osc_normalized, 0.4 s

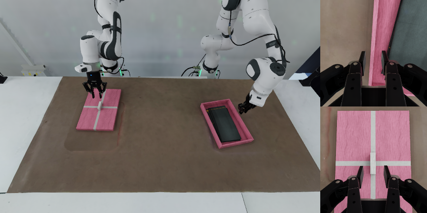R 412 -409 107, 46 -1 -89, -3 -100 -1, 42. L 516 491 96, -1 1 -100, 27 -96 -1, 29. Camera 1056 -56 894, -58 4 -81, 2 100 3

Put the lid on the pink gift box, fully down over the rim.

[0.000, 0.000, 0.000, 0.000, 0.000, 0.000, 0.05, 0.009, 0.011, -0.002, 0.002, 0.009, -0.039, 0.35]
